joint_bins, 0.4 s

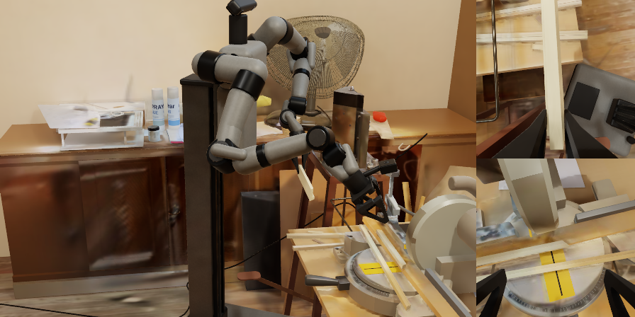R joints 5 39 20 -123 21 68 -28, 550 -352 241, 66 15 -74, 22 -98 0, 89. L joints -44 64 -100 -134 29 28 14, 244 37 174, 25 -51 -82, -94 -35 -7, 15. Torso joints 720. Base. Camera 638 -1746 879, -31 89 -34, 94 33 0

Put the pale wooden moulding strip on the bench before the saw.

128 128 128 128 128 128 128 252 141 89 148 144 147 148 141 0 128 128 128 128
